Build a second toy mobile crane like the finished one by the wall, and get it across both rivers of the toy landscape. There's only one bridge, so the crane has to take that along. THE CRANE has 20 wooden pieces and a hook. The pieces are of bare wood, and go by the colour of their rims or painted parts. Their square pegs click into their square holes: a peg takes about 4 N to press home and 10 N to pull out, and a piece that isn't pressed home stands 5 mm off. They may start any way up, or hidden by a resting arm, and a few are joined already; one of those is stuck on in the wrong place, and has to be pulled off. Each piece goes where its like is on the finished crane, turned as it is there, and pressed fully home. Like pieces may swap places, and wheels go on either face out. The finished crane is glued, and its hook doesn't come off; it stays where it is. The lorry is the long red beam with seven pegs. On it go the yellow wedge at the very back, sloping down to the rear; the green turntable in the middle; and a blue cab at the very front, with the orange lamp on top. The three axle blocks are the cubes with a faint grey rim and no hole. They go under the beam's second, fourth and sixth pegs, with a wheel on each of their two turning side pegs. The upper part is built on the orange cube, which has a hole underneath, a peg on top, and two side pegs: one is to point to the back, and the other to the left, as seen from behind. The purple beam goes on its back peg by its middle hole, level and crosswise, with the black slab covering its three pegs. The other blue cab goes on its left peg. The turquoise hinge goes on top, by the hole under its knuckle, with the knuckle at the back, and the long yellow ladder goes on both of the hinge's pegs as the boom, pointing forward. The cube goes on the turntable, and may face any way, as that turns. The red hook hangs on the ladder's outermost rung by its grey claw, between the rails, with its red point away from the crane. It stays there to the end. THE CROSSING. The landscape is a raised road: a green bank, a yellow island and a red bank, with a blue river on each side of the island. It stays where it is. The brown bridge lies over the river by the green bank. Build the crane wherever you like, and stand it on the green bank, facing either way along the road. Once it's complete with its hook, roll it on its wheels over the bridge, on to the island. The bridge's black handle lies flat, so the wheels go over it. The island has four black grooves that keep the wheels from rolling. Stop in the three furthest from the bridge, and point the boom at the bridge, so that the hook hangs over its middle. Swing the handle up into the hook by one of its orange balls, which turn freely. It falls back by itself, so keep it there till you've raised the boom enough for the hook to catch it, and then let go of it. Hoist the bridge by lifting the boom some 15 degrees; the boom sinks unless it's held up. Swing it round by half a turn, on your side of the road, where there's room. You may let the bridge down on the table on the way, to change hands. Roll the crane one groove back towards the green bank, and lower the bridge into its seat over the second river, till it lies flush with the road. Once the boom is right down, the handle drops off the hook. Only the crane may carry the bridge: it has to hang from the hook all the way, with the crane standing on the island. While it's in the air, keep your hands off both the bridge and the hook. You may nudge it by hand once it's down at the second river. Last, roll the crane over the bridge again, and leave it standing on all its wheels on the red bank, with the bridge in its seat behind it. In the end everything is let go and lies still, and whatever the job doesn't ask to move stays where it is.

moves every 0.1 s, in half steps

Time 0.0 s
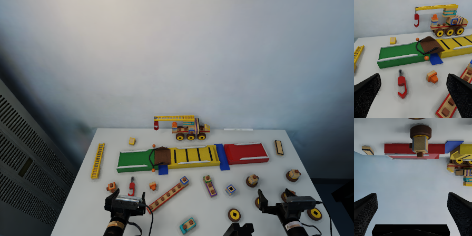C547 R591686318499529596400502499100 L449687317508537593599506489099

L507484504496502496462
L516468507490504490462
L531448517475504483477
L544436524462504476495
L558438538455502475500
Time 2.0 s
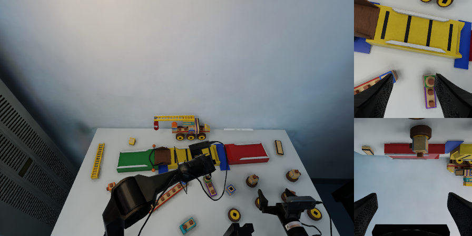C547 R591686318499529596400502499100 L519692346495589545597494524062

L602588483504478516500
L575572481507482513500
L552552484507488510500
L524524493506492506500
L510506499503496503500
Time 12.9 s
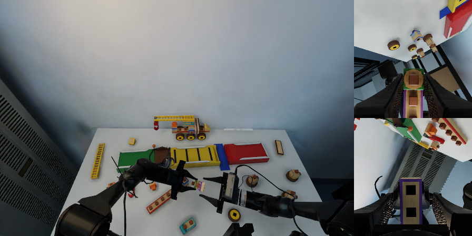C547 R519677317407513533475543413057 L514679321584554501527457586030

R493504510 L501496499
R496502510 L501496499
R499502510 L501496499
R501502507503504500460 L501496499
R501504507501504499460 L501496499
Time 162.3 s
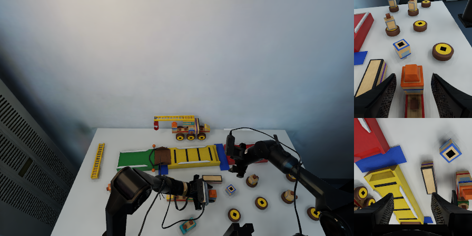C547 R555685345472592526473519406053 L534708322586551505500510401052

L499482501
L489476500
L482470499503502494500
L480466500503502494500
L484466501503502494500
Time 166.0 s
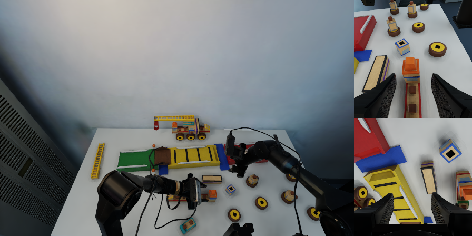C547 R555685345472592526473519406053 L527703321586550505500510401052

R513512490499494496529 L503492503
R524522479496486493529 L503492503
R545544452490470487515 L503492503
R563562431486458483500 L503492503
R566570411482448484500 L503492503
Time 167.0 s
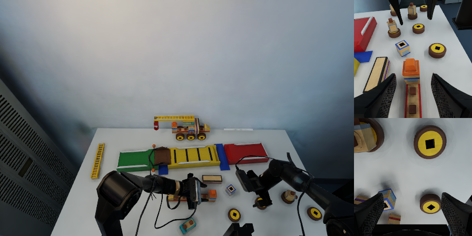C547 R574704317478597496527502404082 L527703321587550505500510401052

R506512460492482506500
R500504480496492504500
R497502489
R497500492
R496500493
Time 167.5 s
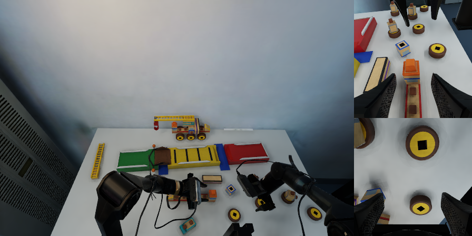C547 R575705314477597493533501406082 L527702321587550505500511401052

R496500493
R496500493
R496500493
R496500493
R496500493
R497500494
R499500496
hold
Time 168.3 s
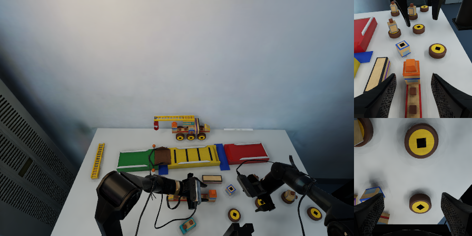C547 R574705314476597492533501406082 L527702321587549505500510401052

hold
R490504493
R479508487
R456516476
R439522470
R452516480
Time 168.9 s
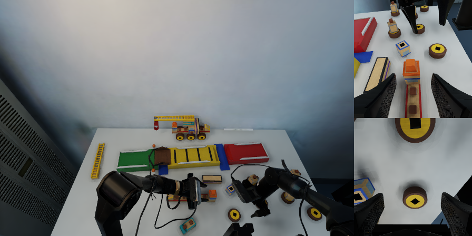C547 R567708309476597490535498406082 L527702321587549505500510401052

R455518483
R453522485
R458520486
R469526494
R479532499
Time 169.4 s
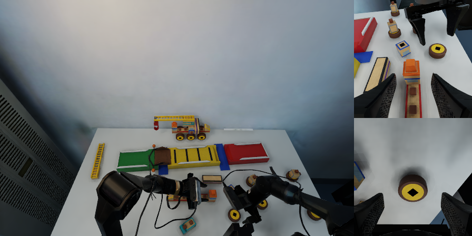C547 R560712304476597491534499406082 L527702321587549505500510401052

R483534500
R487530501
R490526504
R492524503
R493522504
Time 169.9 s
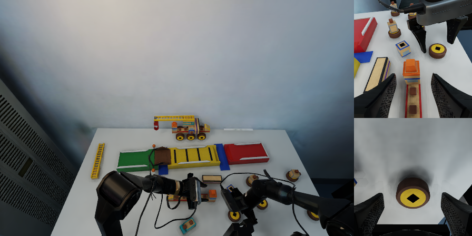C547 R558717304476597491532499405082 L527702321587549505500511401052

R494518503
R494518503
R494518503
R494514503
R496510504
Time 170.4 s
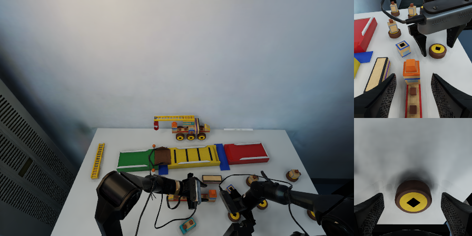C547 R557719304476597491532499405082 L528702321587549505500511401052

R497506503500498500460
R499506504500498500460
R499504504500500500460
R497504506503500500460
R497504506503500500460
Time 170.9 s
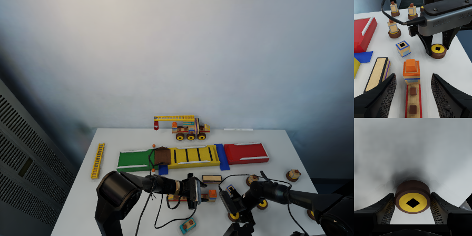C547 R557720304475596490533499406051 L528702321587549505500511401052

R499504504503500500460
R499504504
R499504504
R499504504
R499504504
R499504504
R499502504
R499502504
R500502506
R500502506
R500502506
R499502504
R499502504
R500502506
R500496506
R500492506
R500470508500502500490
R501448513501504501490
R511428545506520503490 L506492506500500497500
R523420571508534503490 L513484513
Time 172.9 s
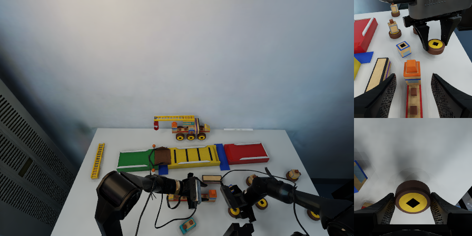C547 R557713308473596494527502404051 L528702322587549506501511401052

R540418596510546504490 L537460531496500490500
R553418606511554503490 L558442547491500483500
R572430606506558500490 L581448561479502482500
R584442603500560500490 L595466566467504485500
R601462595490560499490 L602486565459506490500
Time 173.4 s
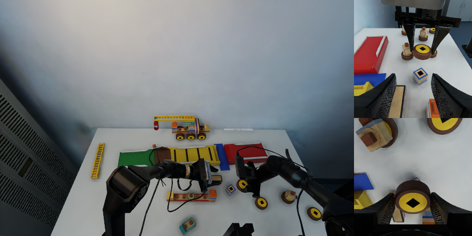C547 R569699331472595511487508401051 L543690336592538503503500400052

R609478589484560499490 L601498561456508493500
R599494568484550499490 L592508549458508494500
R584506549487540499490 L582514542460508497500
R550512524490522499490 L555518524472506500500
R525512508493510499490 L531518508482504501500
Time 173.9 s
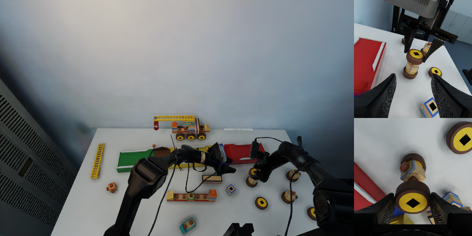C547 R585700343475596511459500409051 L560690347594533492500475403052

R511504500 L514514497492504503500
R508498500 L507512493497504503500
R508496500 L504512493
R508494500 L501512493
R507494499 L501512493
R507494499 L501512493
R507494501 L501512493
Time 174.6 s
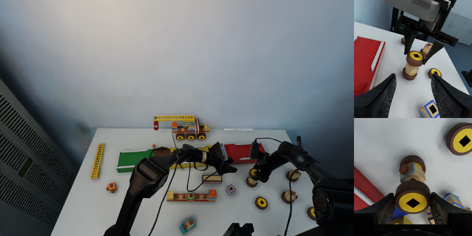C547 R585701343475596510458498409051 L561691348594533491500473404052

R507494501 L501512493
R507494501 L501510493
R507494501 L501506496
R507494501
R506496500
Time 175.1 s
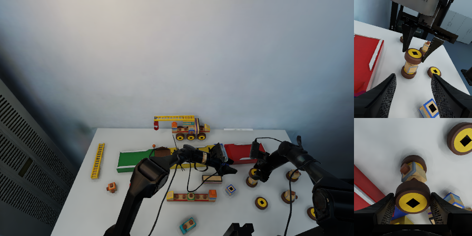C547 R585701343475596511458499409051 L561692347594533490499472404052

R504496499
R503498497
hold
hold
hold
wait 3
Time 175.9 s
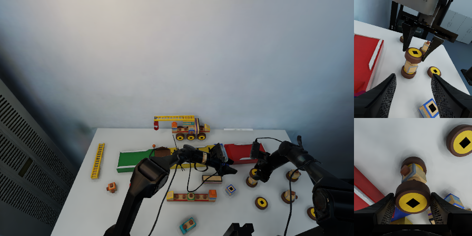C547 R586701343475596510458499409051 L561692347594534489499472404052

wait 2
R504502499
R507506496503500497490
R507508496
R504510496
R503510497
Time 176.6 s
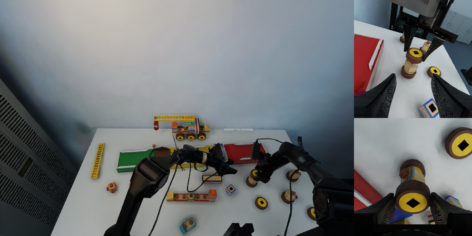C547 R587701342476597510457498410051 L561692347594534489499472404052

R501508499
R501506499
R501506499
R500504500
hold
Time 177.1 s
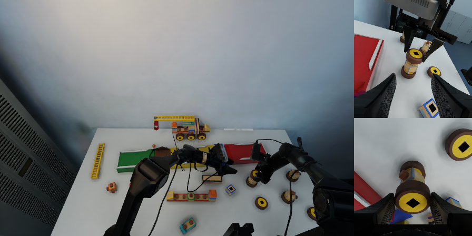C547 R587702342476597510457499410051 L561692347594534489499472404052

hold
hold
R500504500
R500504500503500500490
hold
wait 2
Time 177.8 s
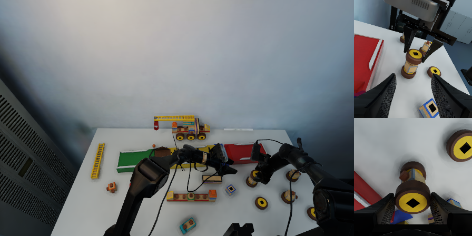C547 R587703342477597511458500409051 L561692347594534489499472404052

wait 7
R497500500
R496500501
hold
hold
hold
hold
R499506501
R499510501
R500514494497500500490
R500516489493500501490
R501518484492498500490
R500522483492498500490
R499526482490498501490
R499526482490498501490
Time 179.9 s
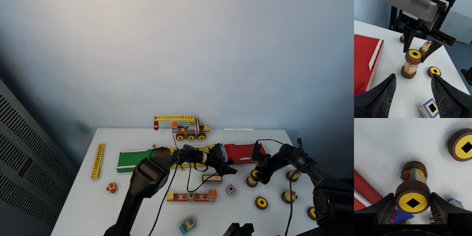C547 R587703342477596512457501410051 L561692347594534489499472404052

R499524482492498500490
R499524482490498499490
R499526482490498499490
R500524483489498500490
R500524483489498500490
R500524483492498500490
R500524483490498499490
R500520486492498500490
R501514490494500500490
R501506496497500500490
R500498500500500500490
R500492500
R499488499
R499488499
R500490500
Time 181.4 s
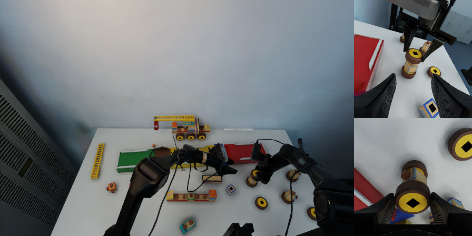C547 R587702342477596513457501410051 L561692347594534489499472404052

R499496499
R497500497
R497504497
R497506497499500501490
R497504494
R499504496
hold
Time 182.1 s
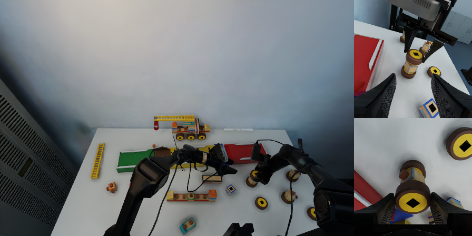C547 R587703342476596512457501410051 L561692347594534489499472404052

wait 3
R500506500
R500510500
R500512494497498500490
R499514490493498499490
R500518486490498499490
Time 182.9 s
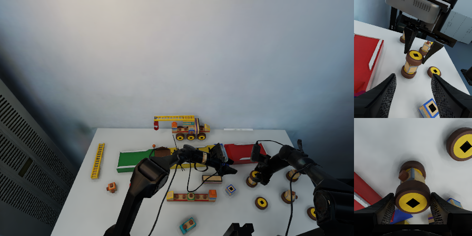C547 R586704342476596512457500410051 L561692347594534489499472404052

R501518484489498500490
R503520486492498500490
R503516489493498499490
R501514487493498499490
R500514486492498500490
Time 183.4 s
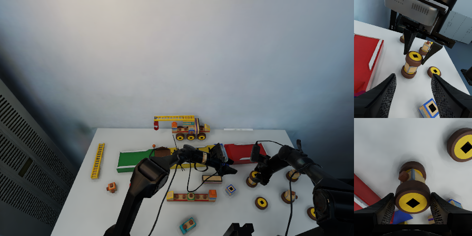C547 R587704342476596512457500410051 L561692347594534489499472404052

R500514486492498500490
R501514484492498500490
R500514486492498500490
R500514486492498500490
R500514486492498500490
R500514486492498500490
R500514486492498500490
R500512486492498500490
R501510487493498499490
R500508489
R500512486494498500490
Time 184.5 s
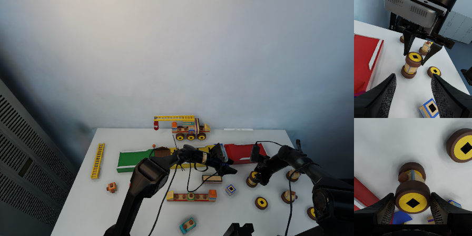C547 R587705342476596511457499410051 L561692347594534489499472404052

R501518484492500500490
R501522482492498500490
R503522483493498499490
R503522483493498499490
R501526482492498500490
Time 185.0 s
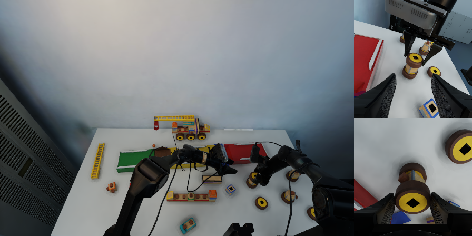C547 R586706341476596510457499410051 L561692347594534489499472404052

R501528482492498500490
R503528480490500499490
R503526480490500499490
R503526480490500499490
R503526480490500499490
R503526480490500499490
R503526480490500499490
R503526480489500500490
R503526480490500499490
R501526482490500499490
R501526482490500499490
R503522483492500500490
R503518486493500499490
R501510493496500499490
R499500499500500500490
R500492497
R500484500
R501480499
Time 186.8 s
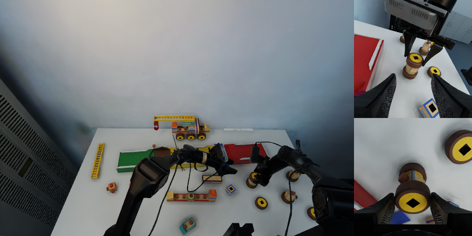C547 R586706341476596510458498409051 L561692347594534489499472404052

R501476499
R503478506
R503478511507502499490
R504478516508502497490
R504478516508502497490
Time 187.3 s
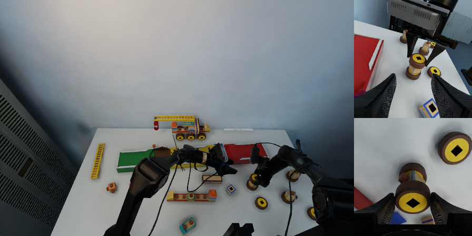C547 R586705339475597506458495409051 L561692347594534489499472404052

R504480516508502497490
R504480516510500499490
R504480516510500499490
R504480516508500497490
R504480516508500497490
R504480516508500497490
R504480516508500497490
R504480516508500497490
R504480516510500499490
R504480516510500499490
R504480516508500497490
R504480516508500497490
R504480516508500497490
R504480516507500499490
R504480516507500499490
R504480516508500497490
R504482516508500497490
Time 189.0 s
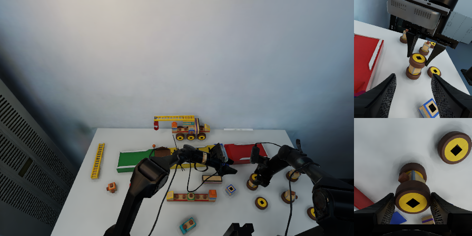C547 R586705339475597506458495409051 L561692347594534489499472404052

R504482516508500497490
R504482516510502499490
R504482516508502497490
R504482516508500497490
R504474516508502497490 L486498517499496499500
R504464516508504497490 L473496535499492499500
R504460516504518496490 L444494568499484499500
R501460516501532493490 L418490599499476499500
R501470516499546490490 L424492588500478500500
R500480517499556490490 L442492564499484501500
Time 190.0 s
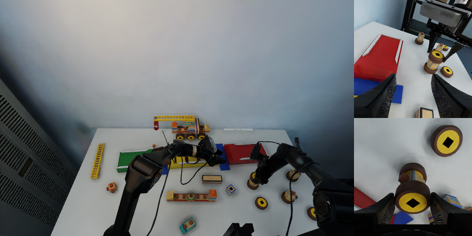C547 R585702339480598505442492419051 L550691361594533500510472405052

R499484518500562489490 L470492530500492500500
R499484521503564489490 L489492509
R500482525508566489490 L494492503
R499482527510566490490 L496492501
R497482528511566491490 L497492500
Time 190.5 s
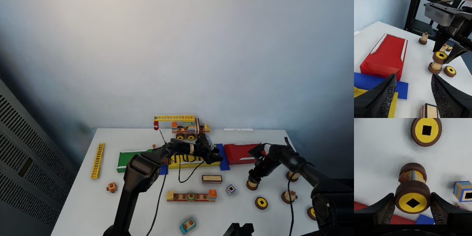C547 R584703339491599507413495451051 L548692363594533502512472405052

R496484527513564493490 L497492500
R493482527517564494490 L497492500
R492480528518564496490 L497492500
R490480530521564499490 L497494500
R489478531521562501490
